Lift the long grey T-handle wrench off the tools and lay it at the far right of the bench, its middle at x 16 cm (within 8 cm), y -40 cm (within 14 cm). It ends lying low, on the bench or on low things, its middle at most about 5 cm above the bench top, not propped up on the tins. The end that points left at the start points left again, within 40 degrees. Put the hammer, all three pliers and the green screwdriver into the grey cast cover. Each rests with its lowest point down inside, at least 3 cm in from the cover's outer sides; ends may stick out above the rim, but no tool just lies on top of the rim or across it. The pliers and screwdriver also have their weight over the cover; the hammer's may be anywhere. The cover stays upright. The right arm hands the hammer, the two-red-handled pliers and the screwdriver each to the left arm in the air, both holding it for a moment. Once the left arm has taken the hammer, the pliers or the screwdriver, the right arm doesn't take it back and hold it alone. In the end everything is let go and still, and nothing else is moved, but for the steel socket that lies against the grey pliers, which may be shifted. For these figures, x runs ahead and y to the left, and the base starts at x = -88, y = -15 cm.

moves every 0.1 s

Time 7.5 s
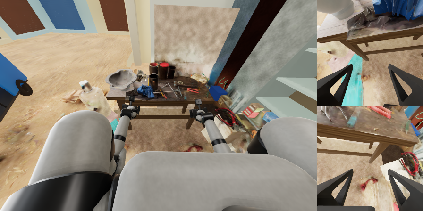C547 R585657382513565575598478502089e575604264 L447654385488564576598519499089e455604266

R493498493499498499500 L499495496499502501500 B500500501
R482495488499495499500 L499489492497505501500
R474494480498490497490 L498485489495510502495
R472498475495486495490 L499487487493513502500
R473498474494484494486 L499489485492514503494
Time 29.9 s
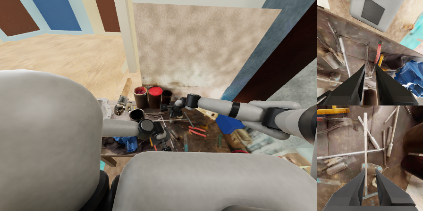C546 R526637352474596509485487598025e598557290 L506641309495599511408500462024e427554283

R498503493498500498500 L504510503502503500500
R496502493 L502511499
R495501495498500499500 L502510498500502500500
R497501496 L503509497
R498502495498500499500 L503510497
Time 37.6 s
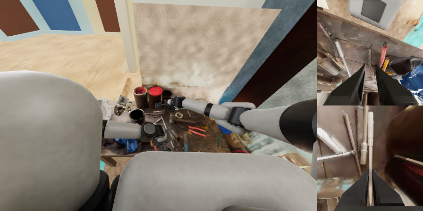C546 R521650376484595526486472595008e578566299 L507647310495599513406500466024e429557284

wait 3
R500502500
R500503500
R499504500
R500505499
R499506498
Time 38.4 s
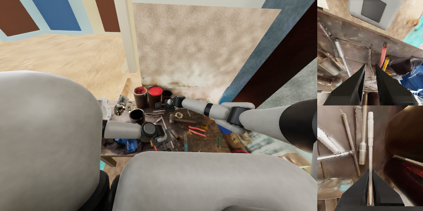C546 R521650377484595526485471595008e578567299 L507647310495599513406500466024e429557284

R500506498
R499506498
R500507498
R499506498
R499506497
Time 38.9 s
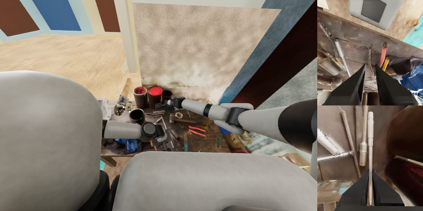C546 R521652377484595526485471595008e577567299 L507647310495599513406500466024e429557284

R499506498
R500507498
R500507498
R500506498
R499506498
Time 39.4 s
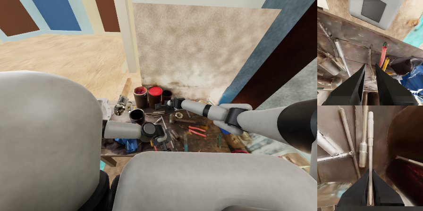C546 R521653377484595526485471595008e577568299 L507647310495599513406500466024e429557284

R500507498
R500505497500501500515
R500500500500500500515
R500500500500500500513
R501503497
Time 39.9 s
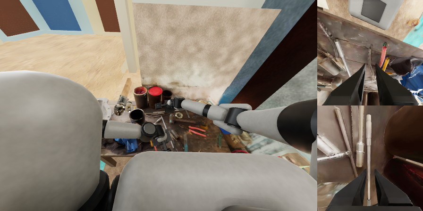C546 R521652378484594528486469594021e576568299 L507647310495599513406500466024e429557284

R501504496
R501504496
R501504496 L501503501
R501503497 L501506501500498500500
R500502497 L502505501
R500502498 L503504501
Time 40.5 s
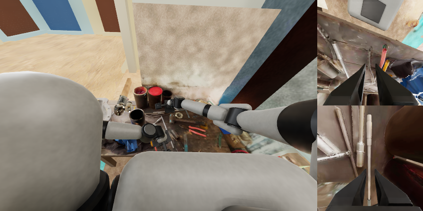C546 R521652378484595528486470594021e576568299 L507649309495599512406499465024e430558284

R501502498 L502505502501499499500
R500502498 L501505502
R500502499 L502504502
L502504502
L502505501
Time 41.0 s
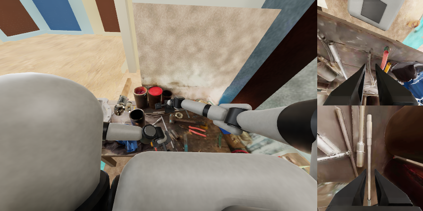C546 R521652378484595528486470594021e576568299 L507652309495599513406500465024e430560284

L502505501
L502503502
L502502502
L502502501
L502502501
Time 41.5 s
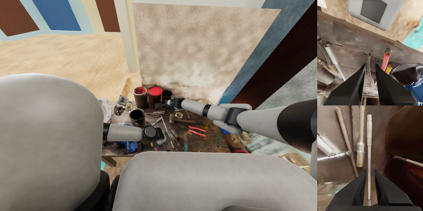C546 R521652378484595528486470594021e576568299 L507653309495599513406500465024e431561284

L502502501
L502501502
L500500500
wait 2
L501499502
L502499502500500500476
L502499502500500500476
L501498501501500499488
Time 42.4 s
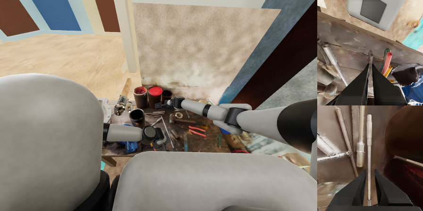C546 R521652378484595528486470594021e576568299 L506654309495599512407499464007e430561284

L501498500500500499494
L501498501500500500494
L500499502500500500494
L500499502
R500491500 L500488501
R500483500 L500476501
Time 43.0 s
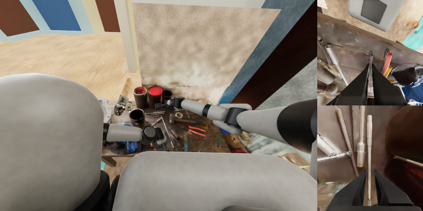C546 R520651377483595527486471595021e577567299 L507652308496599512407500465007e430559283

R504468500501499499500 L499459501
R511459501501498498500 L496448503
R519466501501497498500 L492451504501501501494
R521478499501496497500 L489458505501502501494
R521487495500496497500 L487462505
